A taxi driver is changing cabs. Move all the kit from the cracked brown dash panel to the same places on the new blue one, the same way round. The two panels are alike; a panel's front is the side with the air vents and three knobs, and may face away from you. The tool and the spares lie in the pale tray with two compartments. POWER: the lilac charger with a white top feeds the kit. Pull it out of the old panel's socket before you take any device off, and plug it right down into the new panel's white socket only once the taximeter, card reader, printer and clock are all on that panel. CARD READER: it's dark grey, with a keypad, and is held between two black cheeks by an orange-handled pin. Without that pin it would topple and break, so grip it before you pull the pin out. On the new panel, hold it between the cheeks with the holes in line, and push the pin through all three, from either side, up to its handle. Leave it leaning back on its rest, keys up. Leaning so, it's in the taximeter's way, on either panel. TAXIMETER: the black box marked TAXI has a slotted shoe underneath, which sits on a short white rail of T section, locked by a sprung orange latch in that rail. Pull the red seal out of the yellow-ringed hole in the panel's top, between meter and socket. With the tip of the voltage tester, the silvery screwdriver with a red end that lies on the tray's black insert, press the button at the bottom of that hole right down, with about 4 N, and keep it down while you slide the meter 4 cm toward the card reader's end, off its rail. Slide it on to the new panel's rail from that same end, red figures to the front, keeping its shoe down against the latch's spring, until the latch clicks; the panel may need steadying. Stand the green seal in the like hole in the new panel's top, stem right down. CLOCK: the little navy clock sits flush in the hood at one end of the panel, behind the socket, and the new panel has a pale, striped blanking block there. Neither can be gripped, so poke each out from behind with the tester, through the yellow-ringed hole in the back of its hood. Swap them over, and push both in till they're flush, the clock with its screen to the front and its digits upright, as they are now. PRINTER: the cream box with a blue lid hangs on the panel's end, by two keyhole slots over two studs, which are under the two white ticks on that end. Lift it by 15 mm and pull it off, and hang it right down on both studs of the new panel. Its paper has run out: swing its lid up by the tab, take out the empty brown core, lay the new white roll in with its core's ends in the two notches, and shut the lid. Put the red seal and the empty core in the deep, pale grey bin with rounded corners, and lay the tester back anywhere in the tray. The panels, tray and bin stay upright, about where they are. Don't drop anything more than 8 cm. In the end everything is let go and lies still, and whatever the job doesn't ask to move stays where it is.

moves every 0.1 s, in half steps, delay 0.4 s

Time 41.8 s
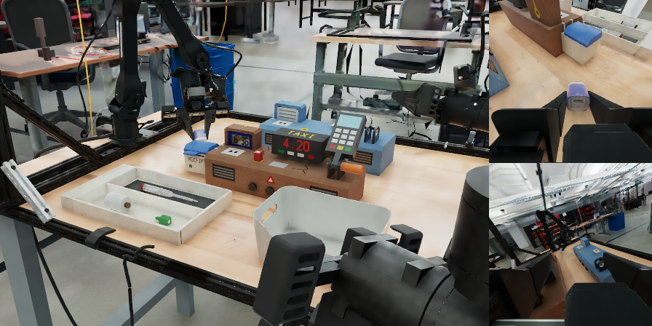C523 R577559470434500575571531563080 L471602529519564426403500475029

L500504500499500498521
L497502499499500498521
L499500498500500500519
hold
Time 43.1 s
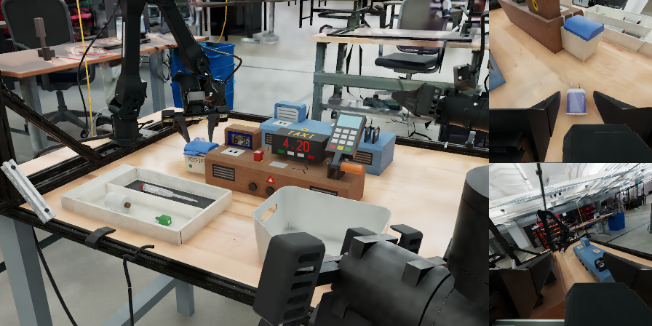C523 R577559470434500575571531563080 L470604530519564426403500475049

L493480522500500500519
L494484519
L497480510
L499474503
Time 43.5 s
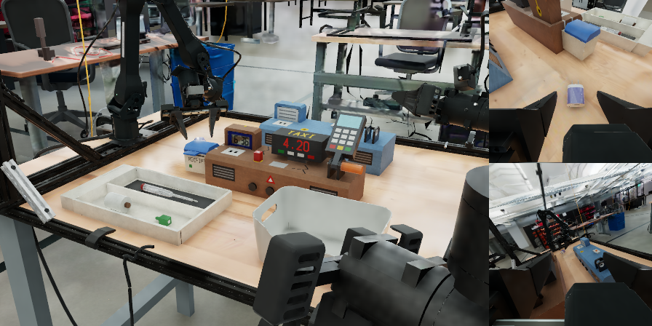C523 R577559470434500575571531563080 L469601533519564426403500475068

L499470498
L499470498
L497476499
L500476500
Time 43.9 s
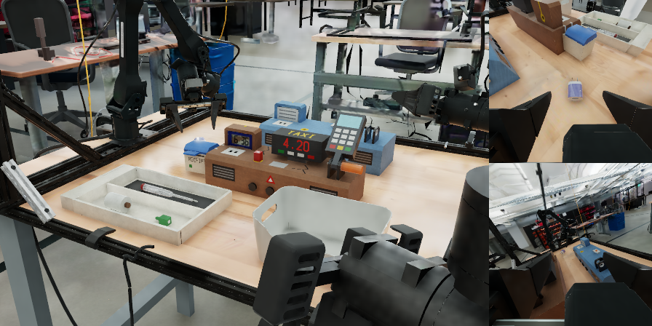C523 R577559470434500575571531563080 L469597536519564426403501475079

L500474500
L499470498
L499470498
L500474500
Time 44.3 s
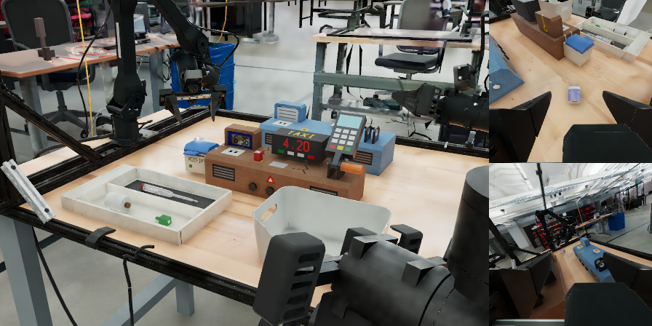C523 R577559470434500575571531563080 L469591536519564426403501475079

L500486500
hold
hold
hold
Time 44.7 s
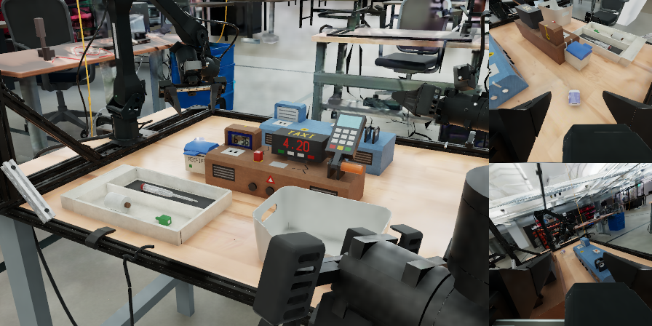C523 R577559470434500575571531563080 L469585536519564426403501475079

hold
R500496500500500496500
R497494499502500489500
R496490500502500482500
R496486501502500476500
R494482502502500471500
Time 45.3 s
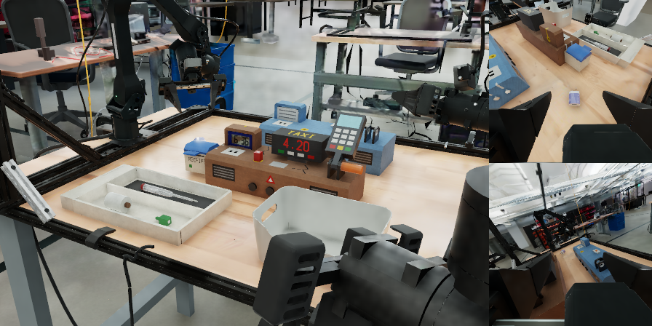C523 R577559470434500575571531563080 L469584536519564426403501475079

R490482502504498466500
R488480502507496461500
R485478506507496457500
R479476508508494452500
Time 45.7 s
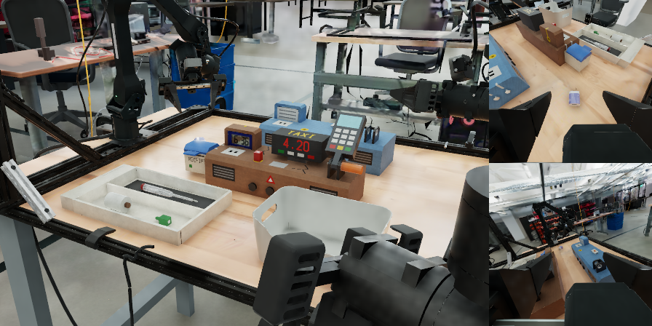C523 R576557470434508575574521564080 L469584536519564426403501475079

R473476508508492448500
R467476510511488444500
R461478510512486440500
R456480513513482437500
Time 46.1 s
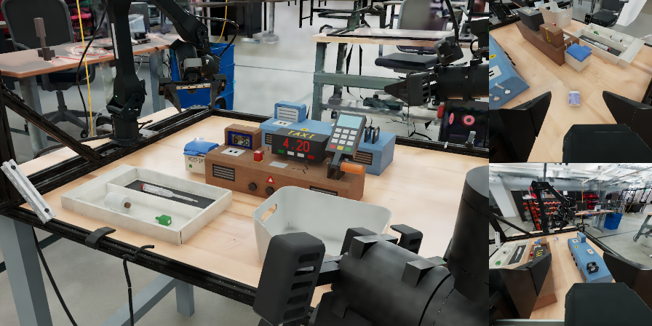C523 R573552471436523574575497566080 L469584536519564426403501475079

R449484513514480435500
R442488511514478435500
R435492510516474434500
R432500507517472432500
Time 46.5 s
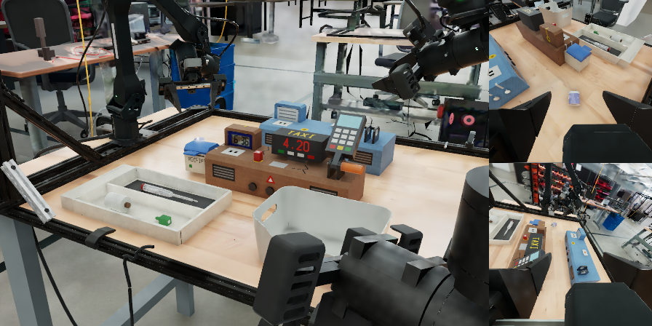C523 R565548473443542571561464571080 L469584536519564426403501475079

R427504504517470432500
R423510501517468432500
R423518499517466432500
R423524495517464432500
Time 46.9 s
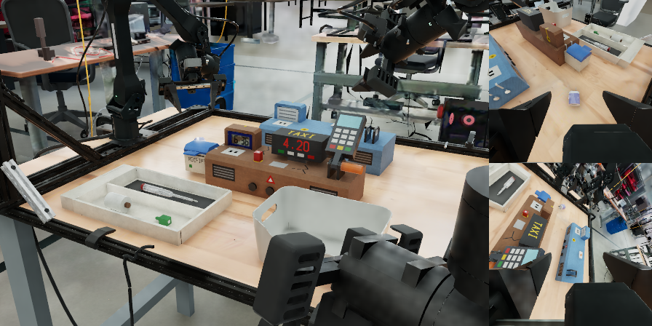C523 R553548475456560567524436573080 L469584536519564426403501475079

R426530490515464432500
R427534487516464434500
R429538482515464437500
R433540481514464441500
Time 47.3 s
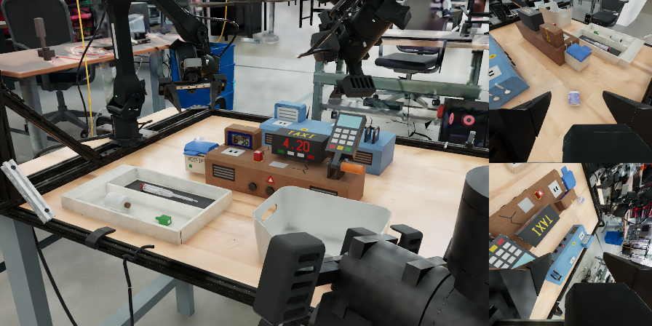C523 R537551475472570566473429565080 L469584536519564426403501475079

R441544480513466444500
R447546477512466446500
R450544476511468451500
R457542476511472455500
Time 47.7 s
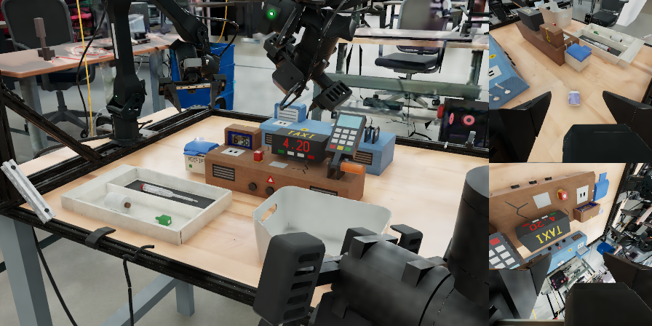C523 R523559472487573567430445545080 L469584536519564426403501475079

R464540477510476460500
R471536481508478465500
R477532483506480470500
R482526486506486476500
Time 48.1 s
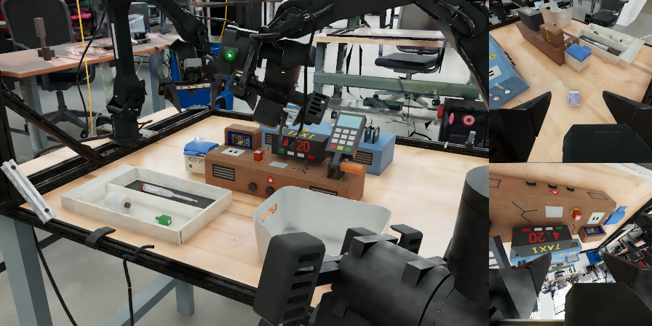C523 R513569467497570571406473522080 L469584536519564426403501475079

R488518490504490481500
R493510494503494490500
R497504499
hold
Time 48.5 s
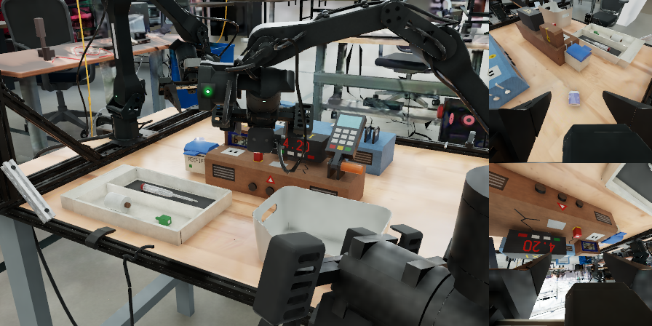C523 R507576463502567574400495507080 L469584536519564426403501475079

hold
hold
hold
hold
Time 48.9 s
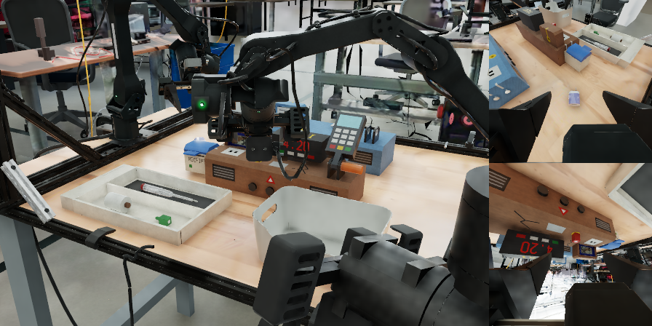C523 R506578462503566575400501503080 L469584536519564426403501475079

R499524503502500499460
R500546504503502501460
R500546517503502501463
R501534530500500500483
R501526536500500500493
R500526534
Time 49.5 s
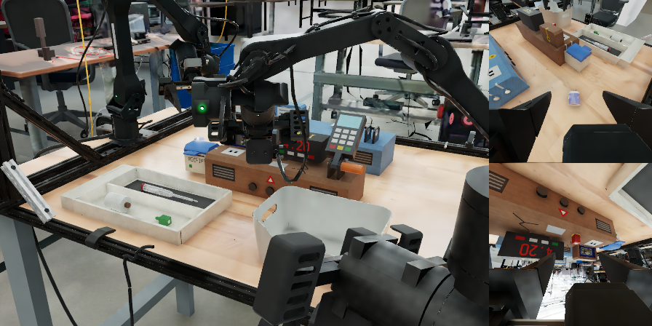C523 R506581462503565576400501503058 L469584536519564426403501475079

R500518522
R500508511
R500502504
R501502504
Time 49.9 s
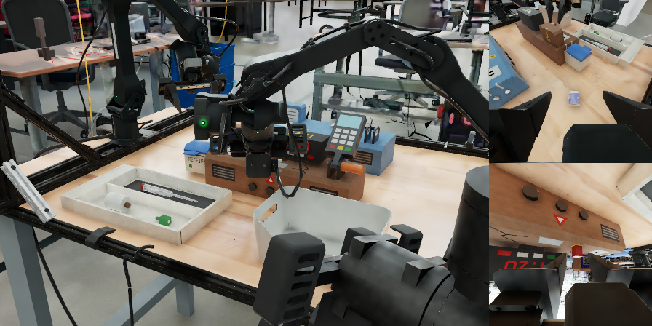C523 R506588468503565576400500504031 L469584536519564426403501475079

R501502502500500500470
R500502500500500500470
R500500500500500500483
R500498500500500500484
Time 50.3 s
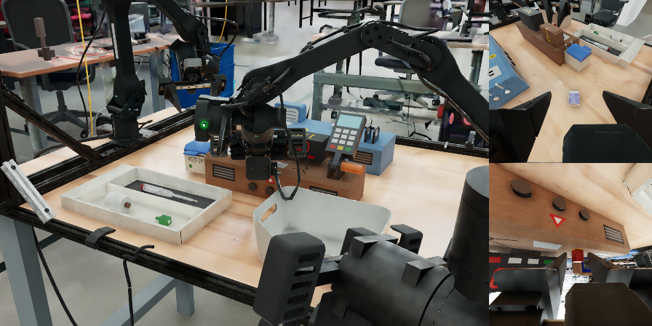C523 R506590470503565576400500504031 L469584536519564426403501475079

R500500500500500500483
R500488500
R500474500
R501442502
R503418501
R502408499
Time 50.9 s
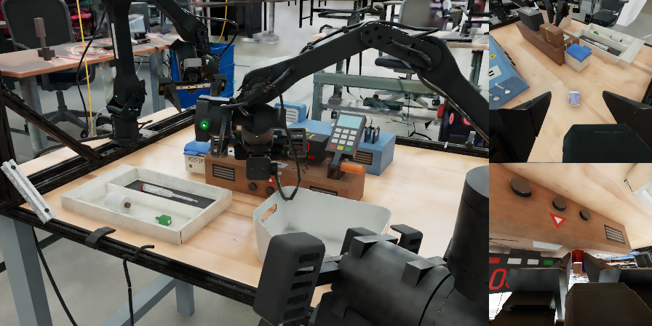C523 R506590470503565576400500504018 L469584536519564426403501475079

R502410499
R500446500
R501482502
hold
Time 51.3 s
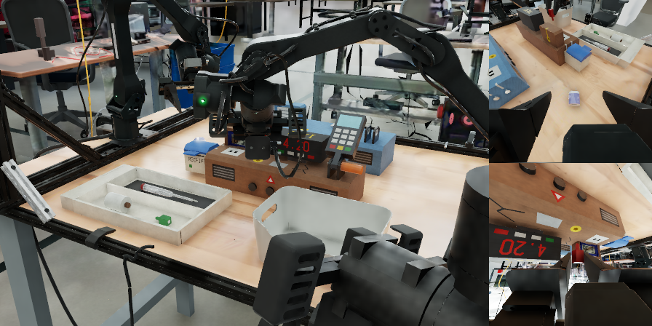C523 R506578470503564576400500504018 L469584536519564426403501475079

hold
hold
hold
R501502491497500503490
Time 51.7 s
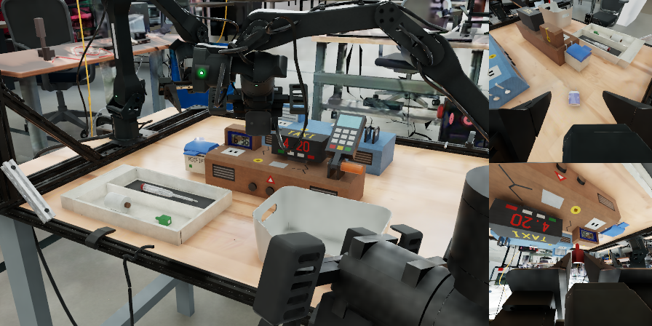C523 R506569470503564576400500504018 L469584536519564426403501475079

R503510469486502509490
R506520438475506518490
R512528408462512525490
R521532385452518527490
R531532366446524527490
R542530356440528523490
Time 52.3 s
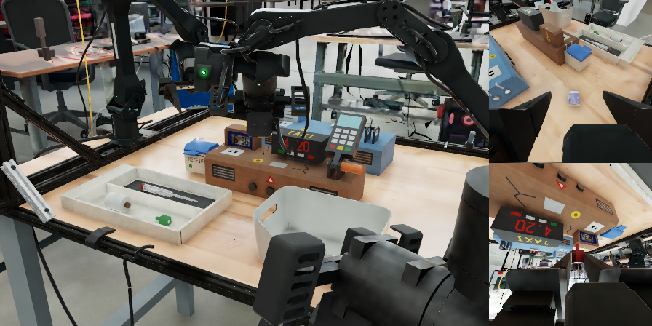C523 R507570466501569573400497505018 L469584536519564426403501475079

R553526352440530516490
R561518357442532509490
R563512373448530503490
R560508394456526497490
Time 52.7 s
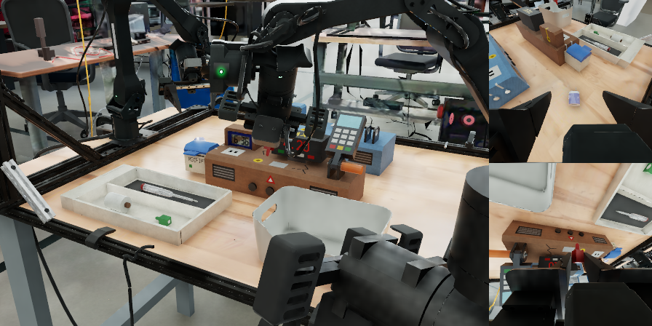C523 R512576442496588547404483523018 L469584536519564426403501475079

R547502420468520495490
R531500452481514494490
R512498481491506499490
R503500497
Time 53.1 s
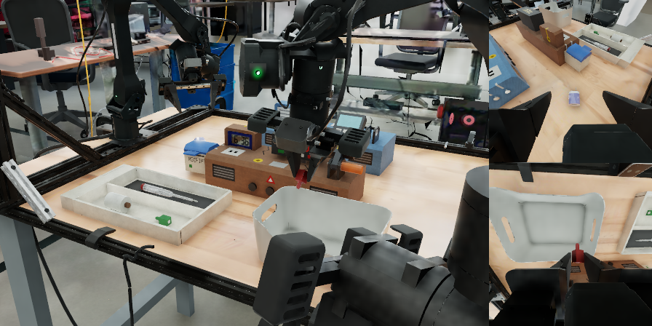C523 R523579415497599512413492548017 L469584536519564426403501475079

hold
hold
hold
hold
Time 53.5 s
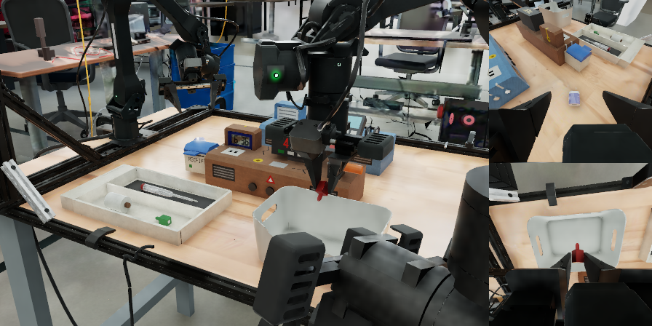C523 R528579406500600500417500556017 L469584536519564426403501475079

R500530500
R499560498
R497574499
R498554501
R500552500
R498564501
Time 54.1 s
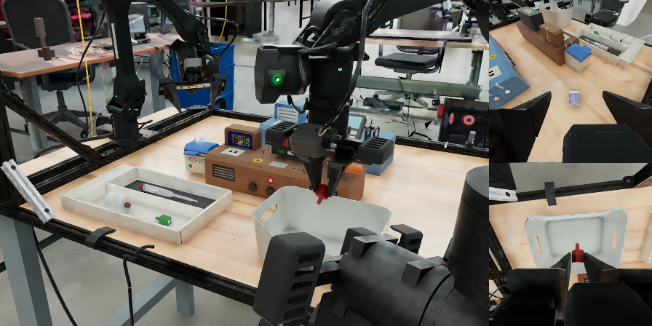C523 R529582406499600500417500556017 L469584536519564426403501475079

R497576499
R499554498
R500524500
hold
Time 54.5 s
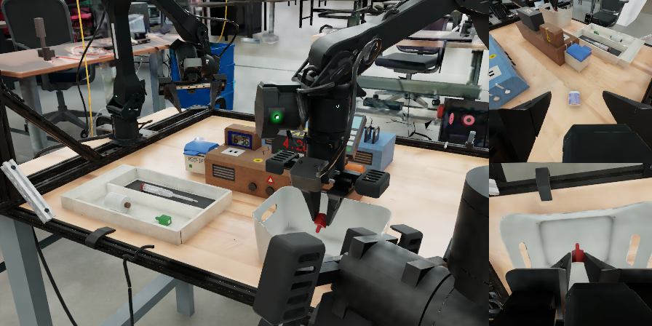C523 R529595406499600500417500556017 L469584536519564426403501475079

R498498501500502500519
R498498501500502500519
R501500502502500499516
hold
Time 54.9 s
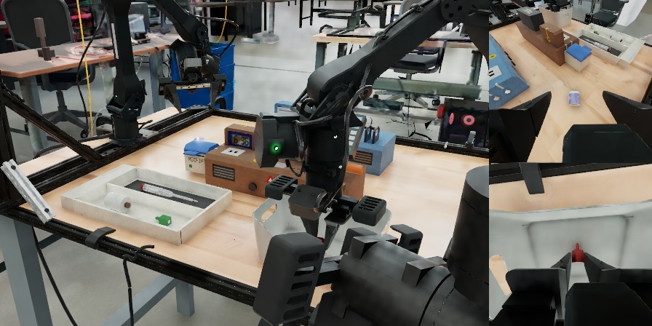C523 R529604406499600500417500555017 L469584536519564426403501475079

hold
hold
hold
R502456499
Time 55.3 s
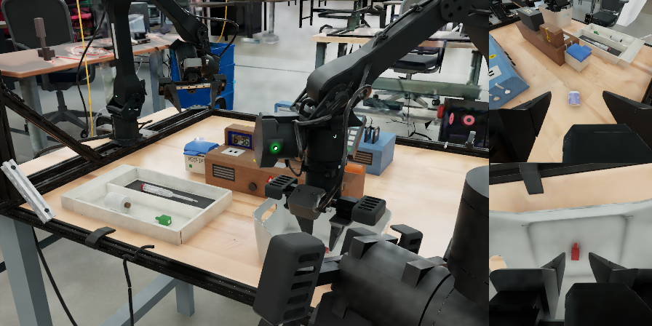C523 R528603406499600500417499556035 L469584536519564426403501475079

R502410499
R503382501500500500540
R504382500500500500540
R502428499500500500532
R500476500500500500512
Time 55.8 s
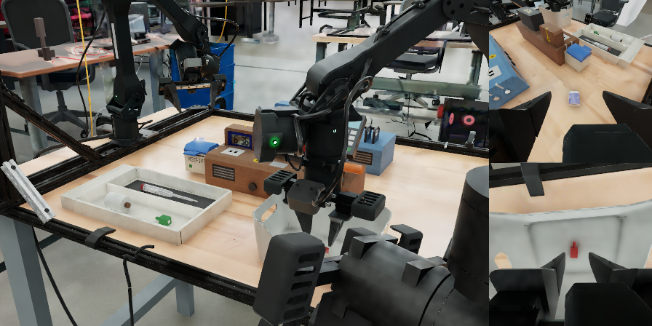C523 R528598406499600501417499556035 L469584536519564426403501475079

hold
hold
hold
hold
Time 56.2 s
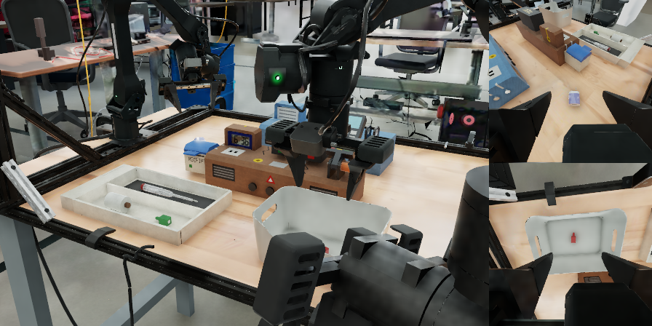C523 R529580406499600501417499556077 L469584536519564426403501475079

L503500501
L508500503501498504500
L517500504502496506500
L526500505504492509500
L535498508504490509500
L543496507504488511500
L550492507505486513500
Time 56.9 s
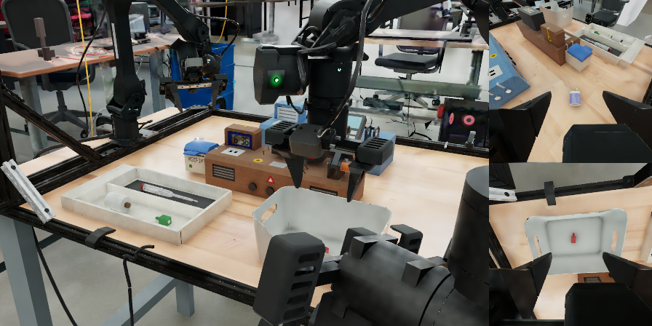C523 R528580406500600501417499556079 L470584536519565426403500475079

L556490502505484513500
L562488500504482511500
L564486495502482512500
L567484492502480512500
